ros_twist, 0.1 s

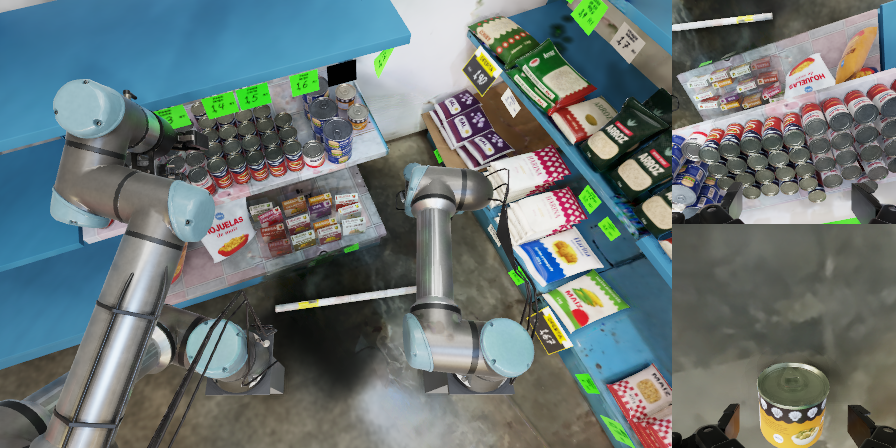R 717 -343 67, 6 -37 -93, 98 18 0, 88. L 367 375 932, 47 1 -88, -3 100 0, 88. Camera -148 40 1589, 45 1 -89, 0 -100 -2

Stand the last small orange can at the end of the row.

right_twist: {linear: {x: 0.003, y: -0.021, z: -0.054}, angular: {x: 0.00, y: 0.00, z: 0.00}}
right_gripper: {position: 0.087}
left_twist: {linear: {x: 0.000, y: 0.000, z: 0.000}, angular: {x: 0.00, y: 0.00, z: 0.00}}
left_gripper: {position: 0.088}
